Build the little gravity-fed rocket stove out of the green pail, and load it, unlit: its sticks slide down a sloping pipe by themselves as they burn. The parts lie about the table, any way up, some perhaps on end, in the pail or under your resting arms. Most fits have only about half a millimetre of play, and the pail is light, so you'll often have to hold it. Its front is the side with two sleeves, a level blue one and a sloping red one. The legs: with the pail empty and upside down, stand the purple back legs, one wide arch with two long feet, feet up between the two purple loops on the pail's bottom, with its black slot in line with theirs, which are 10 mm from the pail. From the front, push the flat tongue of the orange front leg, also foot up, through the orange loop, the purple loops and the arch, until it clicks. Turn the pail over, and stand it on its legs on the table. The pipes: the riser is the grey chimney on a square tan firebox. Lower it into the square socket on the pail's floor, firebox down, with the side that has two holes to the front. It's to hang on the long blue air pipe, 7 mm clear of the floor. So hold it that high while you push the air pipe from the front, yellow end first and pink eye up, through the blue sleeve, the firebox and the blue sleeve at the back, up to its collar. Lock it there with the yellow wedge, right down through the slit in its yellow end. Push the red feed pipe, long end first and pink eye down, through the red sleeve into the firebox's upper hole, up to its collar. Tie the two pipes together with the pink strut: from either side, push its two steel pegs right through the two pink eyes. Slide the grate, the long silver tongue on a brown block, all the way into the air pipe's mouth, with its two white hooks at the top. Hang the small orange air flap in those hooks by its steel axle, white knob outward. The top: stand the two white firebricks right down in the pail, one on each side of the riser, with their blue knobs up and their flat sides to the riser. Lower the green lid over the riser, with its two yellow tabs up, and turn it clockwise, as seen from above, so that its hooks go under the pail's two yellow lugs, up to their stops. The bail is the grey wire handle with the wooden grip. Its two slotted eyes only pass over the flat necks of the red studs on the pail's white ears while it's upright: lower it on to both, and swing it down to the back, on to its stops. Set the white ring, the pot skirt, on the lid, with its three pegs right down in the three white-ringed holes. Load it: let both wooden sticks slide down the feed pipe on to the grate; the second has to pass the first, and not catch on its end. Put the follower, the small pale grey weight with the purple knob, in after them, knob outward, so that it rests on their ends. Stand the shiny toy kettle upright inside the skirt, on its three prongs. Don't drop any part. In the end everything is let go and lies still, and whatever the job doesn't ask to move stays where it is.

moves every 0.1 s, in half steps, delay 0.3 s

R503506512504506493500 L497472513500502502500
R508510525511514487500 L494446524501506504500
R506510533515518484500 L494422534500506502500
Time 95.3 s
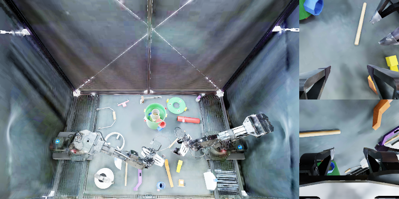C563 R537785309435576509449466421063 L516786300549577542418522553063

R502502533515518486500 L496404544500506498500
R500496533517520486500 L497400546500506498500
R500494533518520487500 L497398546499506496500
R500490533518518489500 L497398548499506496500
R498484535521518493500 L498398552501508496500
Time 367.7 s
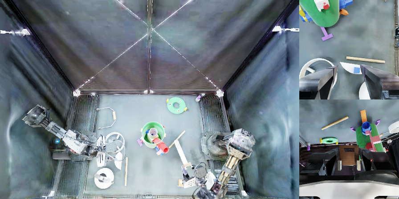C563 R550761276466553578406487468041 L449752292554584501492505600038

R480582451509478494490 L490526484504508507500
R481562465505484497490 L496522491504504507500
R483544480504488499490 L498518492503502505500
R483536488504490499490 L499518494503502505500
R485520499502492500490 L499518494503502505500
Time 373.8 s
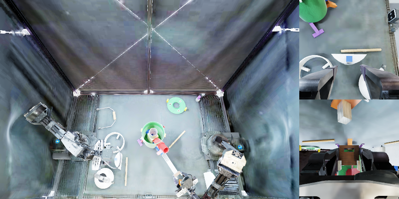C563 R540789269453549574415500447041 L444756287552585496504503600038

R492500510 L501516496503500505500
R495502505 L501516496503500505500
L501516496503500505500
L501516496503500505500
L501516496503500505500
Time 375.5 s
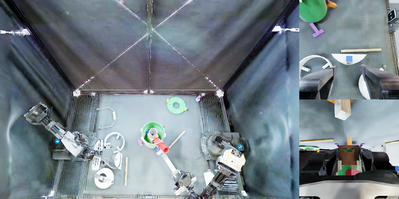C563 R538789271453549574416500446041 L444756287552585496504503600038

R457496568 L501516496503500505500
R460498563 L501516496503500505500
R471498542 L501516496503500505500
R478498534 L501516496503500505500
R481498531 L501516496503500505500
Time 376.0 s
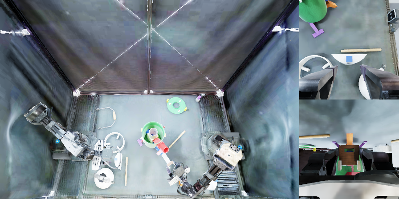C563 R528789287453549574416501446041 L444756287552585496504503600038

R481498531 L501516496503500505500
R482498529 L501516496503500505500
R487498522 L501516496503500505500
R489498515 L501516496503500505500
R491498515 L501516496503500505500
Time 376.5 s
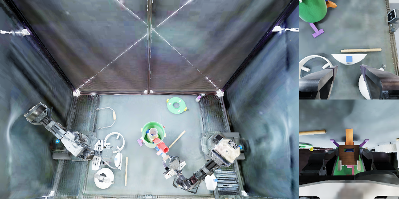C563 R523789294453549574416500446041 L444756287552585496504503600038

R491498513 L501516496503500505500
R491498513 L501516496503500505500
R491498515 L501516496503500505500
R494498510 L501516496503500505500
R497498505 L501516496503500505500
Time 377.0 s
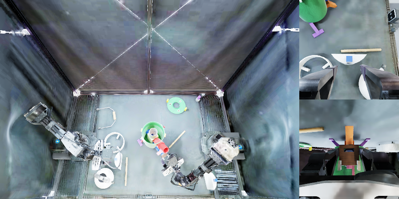C563 R521789297453549574416501446041 L444756287552585496504503600038

R499498504 L501516496503500505500
R497498503 L501516496503500505500
R499498504 L501516496503500505500
R499498504 L501516496503500505500
R499498504 L501516496503500505500
R499498502 L501516496503500505500
R499498502 L501516496503500505500
L501516496503500505500
L501516496503500505500
L501516496503500505500
L501516496503500505500
L501516496503500505500
L501516496503500505500
L501516496503500505500
L501516496503500505500
L501516496503500505500
L501516496503500505500
L501516496503500505500
R500500500498500500519 L501516496503500505500
R500500500498500500519 L501516496503500505500
R500500500500500500517 L501516496503500505500
R503504495 L501516496503500505500
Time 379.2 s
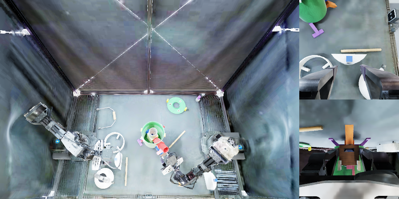C563 R521789298453549574416500446042 L444756287552585496504503600038

R502504493 L501516496503500505500
R504504493 L501516496503500505500
R504504493 L501516496503500505500
R513494478 L501516496503500505500
R524484463 L501516496503500505500
R539462433500496492500 L501516496503500505500
R552446409500490484500 L501516496503500505500
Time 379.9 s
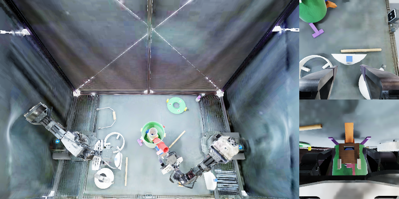C563 R520788299454548574415500447059 L444756287552585496504503600038

R548444412505476452500 L501516496503500505500
R542448428507466426500 L501516496503500505500
R533460442504458417480 L501516496503500505500
R534470444502454415480 L501516496503500505500
R533484442496446417488 L501516496503500505500
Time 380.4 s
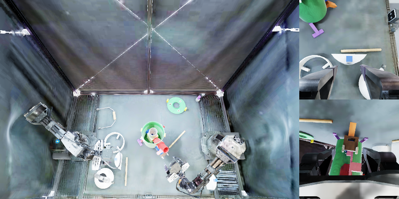C563 R529778286459556572426526438059 L444756287552585496504503600038

R533492442493444419500 L501516496503500505500
R529504441488438425500 L501516496503500505500
R529510441484436428500 L501516496503500505500
R528520439479430433500 L501516496503500505500
R530526439476428438500 L501516496503500505500
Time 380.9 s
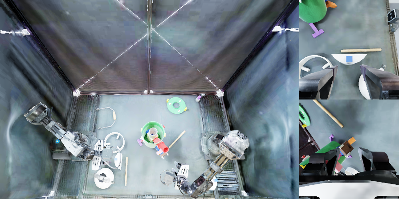C563 R536775277476577560490559420040 L444756287552585496504503600038

R530532437474424443500 L501516496503500505500
R530536437471420448500 L501516496503500505500
R530542437466416455500 L501518494504500507500
R532548439465416457500 L501516494503500505500
R530544445467428467500 L501516496503500505500
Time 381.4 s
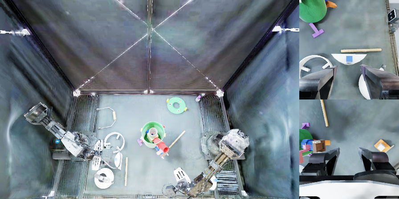C563 R543781266491592539563535431040 L444756287552585496504503600038

R527540452470438477500 L501516494503502505500
R523534459473450484500 L501516496503500505500
R520528462476458487500 L501516496501500506500
R517520469483470490500 L501516494501500506500
R515516476486480493500 L501516496503500505500
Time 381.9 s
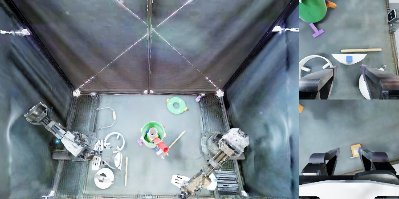C563 R548789258499599516596505474040 L444756287552585496504502600038

R512510481491490496500 L499518496504500507500
R508506484493496498500 L501518496503500505500
R506502484 L501516496503500505500
R506502484 L501516496503500505500
R506502484 L501516496503500505500
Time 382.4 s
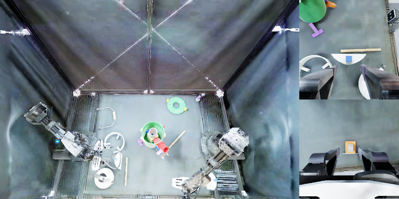C563 R550792256502600510599500488040 L444756287552585495504503600038

R506502484 L501516496503500505500
R506502484 L501516496503500505500
R506502484 L501516496503500505500
R503502489 L501514498
R502502493 L500508498
R502502493 L500506498
R503502495 L500504498
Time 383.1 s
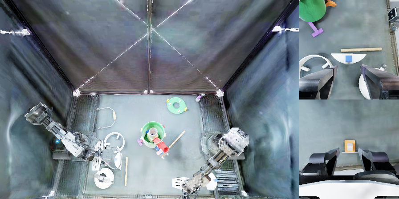C563 R550792255502600508599499488040 L444757287551586496504502600038

R503502495 L500506500
R503502495 L500506500
R503502495 L500506500
R503502495 L500506500
R503502495 L500506500
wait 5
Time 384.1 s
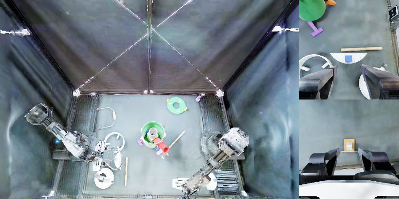C563 R550792255502600507599499488040 L444758287550586497505501600038

hold
R500518500
R500534502
R503542505
R503530505
R501526506
R504526507
R504526507
R504524507
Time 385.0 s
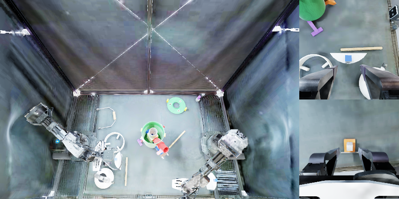C563 R550797254502600507599499489040 L444758287550586497505501600038

R502524508
R502524510
R502522510
R502516510
R502510510
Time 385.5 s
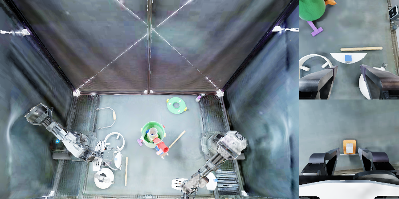C563 R550801254502600506599499489040 L444758287550586497504501600038

R502508510
R502508508
R502506510
R502504508
R501504506
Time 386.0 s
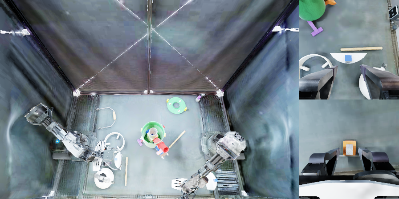C563 R550802254502600507599499489040 L444758287550586497504501600038

R501504506
R501504506
R501504506
R501504506
R501502504
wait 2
R499500502500500500460
R500500502500500500460
R500500500500500500474
R500500500500500500487
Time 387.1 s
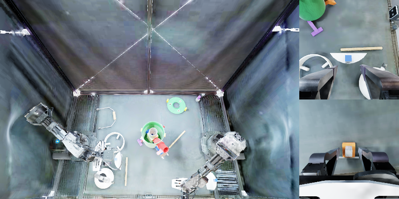C563 R551803255502600507599499489027 L444758287550586497504501600038

R500500500500500500487
R500500500500500500487
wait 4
R500476500
R500452500502502500490
R488426511516526506490
R476406518529550516490
R470408528537566526490
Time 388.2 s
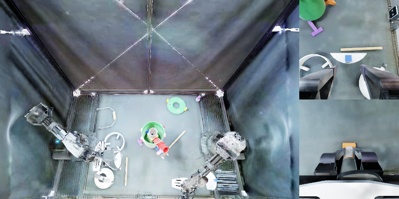C563 R552802256504599509599497489014 L444758287550586497504501600038

R469414532543570531490
R466420531543570541490
R467428533544568547490
R467436535542564555490
R467440535540560562490
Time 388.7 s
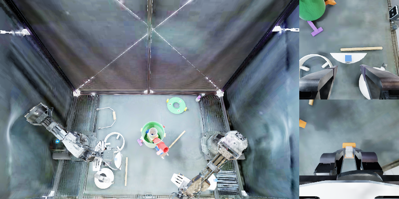C563 R546785264499593537578524443014 L444758287550586497504501600038

R467444535536556569490
R467446533533552574490
R467452533528546582490
R467458533527542586490
R467466535522536589490
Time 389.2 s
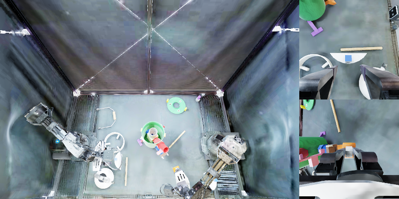C563 R539774273485573567521568430014 L444758287550586497504501600038

R470472536521530592490
R470480536515522595490
R472486536512516598490
R471496532508508599490
R471504532504504598490
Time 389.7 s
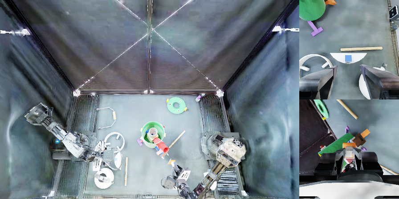C563 R532768282467545583450566444014 L444758287550586497504501600038

R475506525501498580490
R480506519501494564490
R483508514500494549490
R485510514500494541490
R490514511500494527490
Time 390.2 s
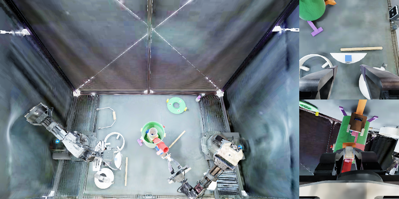C563 R527770288450516585416518448014 L444758287550586497504501600038

R493514506502496516490
R498506500502498508490
R498500500
R498496500
R500494502
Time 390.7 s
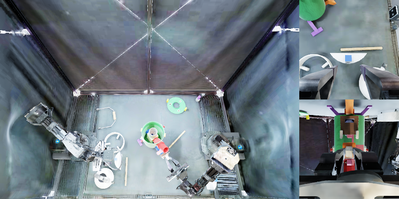C563 R526773290446508584416501446014 L444758287550586497504501600038

R500494502
R498494500
R498494500
R498494500
R500494500
R500494500
R500494500
R500494500
R500494500
R500496500
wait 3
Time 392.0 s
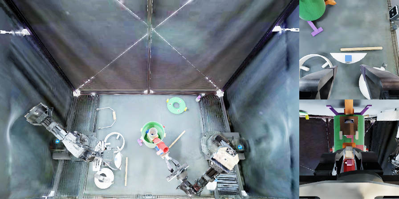C563 R525773290446506584416500446014 L444758287550586497504501600038

R500510500497500497490
R500524498492500494490
R500528500493500496490
R500528500
R500530500
R502530501
R500528500
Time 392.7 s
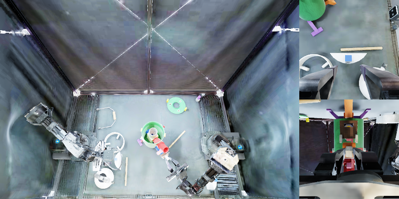C563 R525776290446509583416500445014 L444758287550586497504501600038

R500524500
R500522500
R500520500
R500522500
R500520500
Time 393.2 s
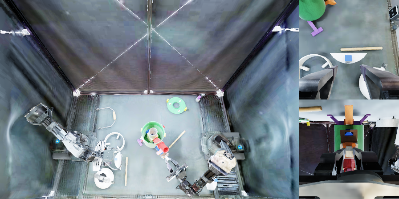C563 R526781290446509583416500445014 L444758287550586497504501600038

R500514500
R500508500
R500506500
R500506500
R500506500
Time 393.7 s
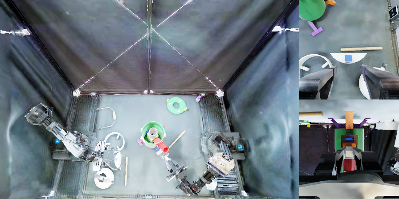C563 R526784290445509583416500445014 L444758287550586497504501600038

R500504500
R498504499
hold
hold
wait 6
R500506500
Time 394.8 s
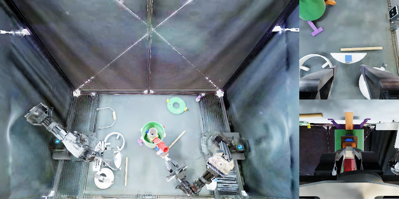C563 R525784290446510584416500446014 L444758287550586497504501600038

R502512500502500501490
R502516500
R502514500
R500508500
hold
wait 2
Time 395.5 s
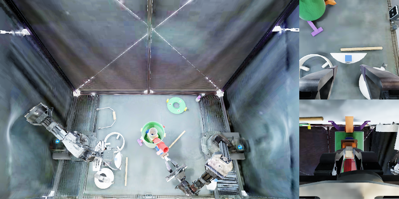C563 R526787290446509584416501446014 L444758287550586497504501600038

hold
R500500500500500502519
R500500500502500500519
R502498500502500500515
hold
hold
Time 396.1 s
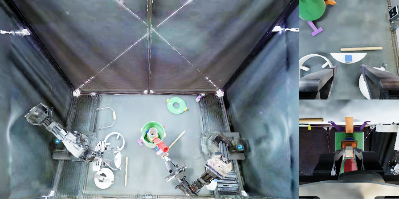C563 R526787290446509584416500446029 L444758287550586497504501600038

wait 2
L508514500
L515530501
L519536502
L514526505
L511524503
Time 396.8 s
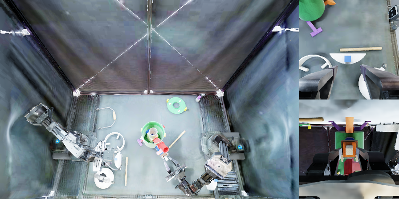C563 R526787291446508584416500446031 L445760286550586496505502600038

L511522503
L510522506
L510520506
L507520504
L507520504
